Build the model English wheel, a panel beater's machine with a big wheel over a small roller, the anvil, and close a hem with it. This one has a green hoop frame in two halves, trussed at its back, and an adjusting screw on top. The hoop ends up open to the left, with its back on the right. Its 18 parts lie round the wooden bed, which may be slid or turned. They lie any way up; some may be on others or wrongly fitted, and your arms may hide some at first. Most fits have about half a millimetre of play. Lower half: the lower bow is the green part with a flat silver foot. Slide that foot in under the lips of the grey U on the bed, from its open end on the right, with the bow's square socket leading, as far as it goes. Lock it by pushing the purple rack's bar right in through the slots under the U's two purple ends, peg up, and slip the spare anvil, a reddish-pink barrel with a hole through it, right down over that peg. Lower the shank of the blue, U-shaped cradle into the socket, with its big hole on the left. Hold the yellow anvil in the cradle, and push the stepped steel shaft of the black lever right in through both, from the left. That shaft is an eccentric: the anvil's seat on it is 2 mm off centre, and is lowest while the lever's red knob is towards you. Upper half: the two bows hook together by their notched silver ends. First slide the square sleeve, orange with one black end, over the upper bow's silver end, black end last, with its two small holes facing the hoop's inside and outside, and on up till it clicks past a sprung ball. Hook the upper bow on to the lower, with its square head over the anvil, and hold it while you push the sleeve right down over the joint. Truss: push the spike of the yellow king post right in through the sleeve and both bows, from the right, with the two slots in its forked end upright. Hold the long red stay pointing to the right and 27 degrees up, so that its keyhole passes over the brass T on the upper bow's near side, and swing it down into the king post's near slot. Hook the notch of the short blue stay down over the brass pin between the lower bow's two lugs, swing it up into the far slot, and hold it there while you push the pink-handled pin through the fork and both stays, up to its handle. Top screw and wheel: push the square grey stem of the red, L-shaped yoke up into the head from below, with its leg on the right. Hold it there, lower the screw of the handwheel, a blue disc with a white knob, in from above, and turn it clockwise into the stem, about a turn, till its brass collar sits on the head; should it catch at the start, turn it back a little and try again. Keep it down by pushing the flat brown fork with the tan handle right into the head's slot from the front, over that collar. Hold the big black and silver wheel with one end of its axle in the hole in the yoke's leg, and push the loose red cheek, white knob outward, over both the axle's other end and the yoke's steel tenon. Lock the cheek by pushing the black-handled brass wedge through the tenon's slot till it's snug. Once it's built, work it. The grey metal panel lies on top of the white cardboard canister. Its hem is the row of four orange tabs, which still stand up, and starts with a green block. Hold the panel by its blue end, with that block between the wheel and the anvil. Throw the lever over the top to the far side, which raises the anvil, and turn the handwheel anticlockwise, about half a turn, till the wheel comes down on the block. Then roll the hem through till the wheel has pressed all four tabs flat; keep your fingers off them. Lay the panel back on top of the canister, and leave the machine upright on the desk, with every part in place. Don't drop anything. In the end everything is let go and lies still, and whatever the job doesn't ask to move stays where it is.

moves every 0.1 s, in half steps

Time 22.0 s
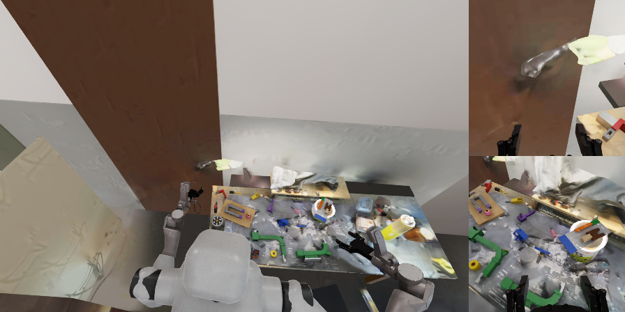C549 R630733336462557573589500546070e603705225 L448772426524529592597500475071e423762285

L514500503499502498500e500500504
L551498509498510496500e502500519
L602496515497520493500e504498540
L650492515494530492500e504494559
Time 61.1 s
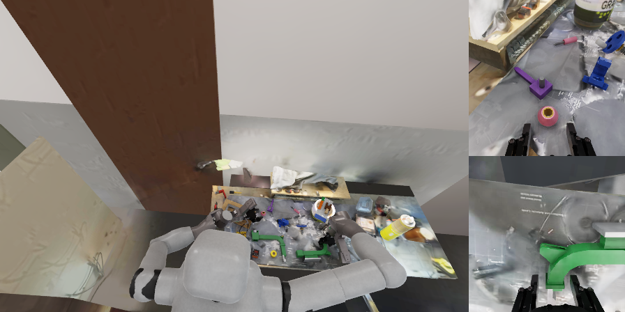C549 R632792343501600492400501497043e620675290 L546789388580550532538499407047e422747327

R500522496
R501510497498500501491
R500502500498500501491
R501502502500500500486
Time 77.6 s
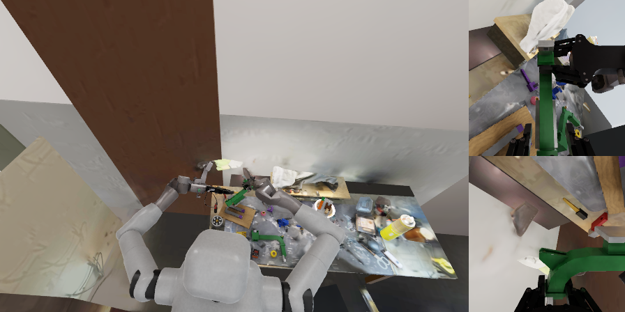C549 R523748419473572564420521443025e600702325 L502751403595532503526428436044e394723333

R499496503
R499496503
R498496501
R498496501
R498496501
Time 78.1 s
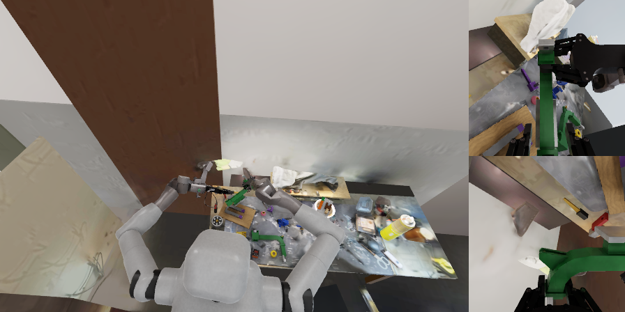C549 R523748419473572564420521443025e600702325 L502751403595532503526428436044e395723333

R498496501
R498496501
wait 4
L513504501
L529510501
L538512497
L536514498
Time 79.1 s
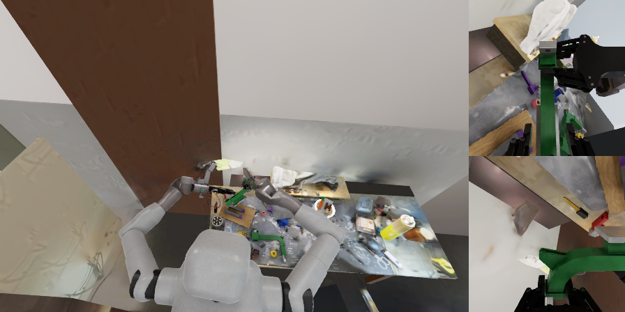C549 R523748419473572564420521443025e600702325 L507753403595532503527428436044e397724335

L533514497
L529514496
L524510496
L518510497
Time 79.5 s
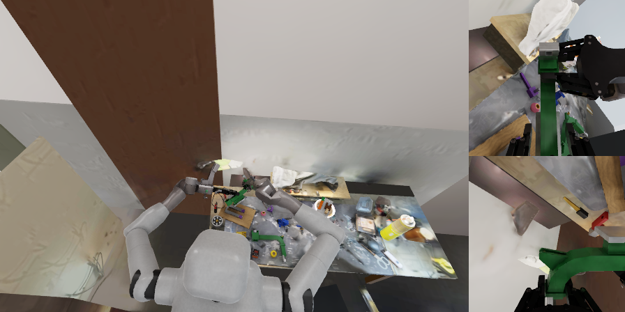C549 R523748419473572564420521443025e600702325 L512755403595532503526428436044e401725336

L516508497
L516508497
L516508497
L516508497
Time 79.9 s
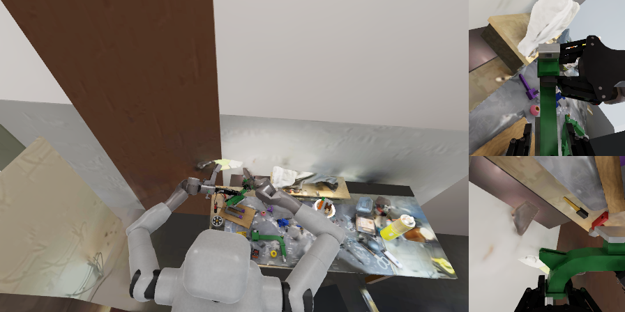C549 R523748419473572564420521443025e600702325 L515756403595532503526428436044e402726337

L510506498501500502488
L505504496501500502488
L504502494500500500483
L505502496499500498489
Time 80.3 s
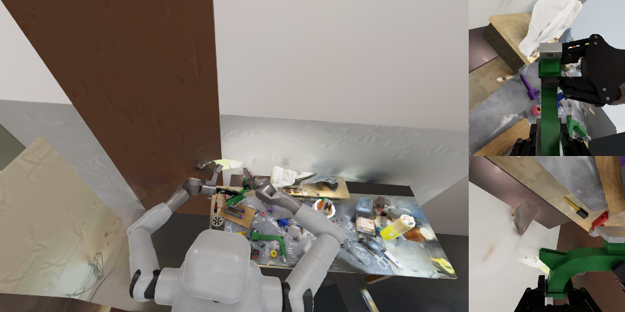C549 R523748419473572564420521443025e600702325 L516756403594533504527428436027e403726337

L503500497499500498480
L503500497500500500485
L501502497500500500488
L501500497500500500488
